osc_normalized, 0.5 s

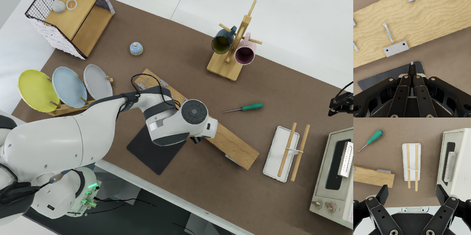R 565 -369 381, -5 -5 -100, 0 -100 5, 88. L 400 36 95, 3 0 -100, -57 -82 -2, 3. Camera 228 16 979, 23 10 -97, 41 -91 0

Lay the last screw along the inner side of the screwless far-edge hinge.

[0.000, 0.000, 0.000, 0.000, 0.000, 0.000, -1.00, 0.222, -0.205, -0.006, -0.001, -0.002, 0.291, 1.00]
